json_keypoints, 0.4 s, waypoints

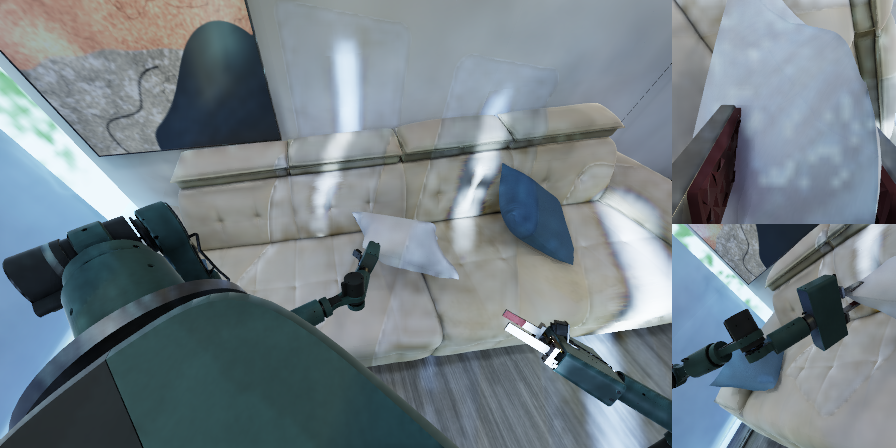R 505 -119 480, 5 100 -4, 73 -6 -68, 85. L 607 304 293, 86 38 -33, 40 -12 91, 31. Base. Head 40 49. Camera 150 38 1015, 49 46 -74, 64 -77 -7
{"right": {"points": [499.5, -239.1, 484.5, 466.9, -116.0, 515.3, 543.9, -122.7, 444.0]}, "left": {"points": [503.2, 258.1, 332.4, 617.0, 301.1, 316.2, 596.5, 307.1, 269.5]}, "base": [0.0, 0.0, 0.000], "head": [0.697, 0.850]}

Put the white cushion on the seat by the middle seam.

{"right": {"points": [499.0, -238.3, 484.1, 466.2, -115.3, 515.3, 543.6, -121.8, 443.6]}, "left": {"points": [499.2, 260.2, 267.3, 601.9, 304.1, 222.1, 592.4, 303.5, 204.5]}, "base": [0.0, 0.0, 0.001], "head": [0.695, 0.849]}
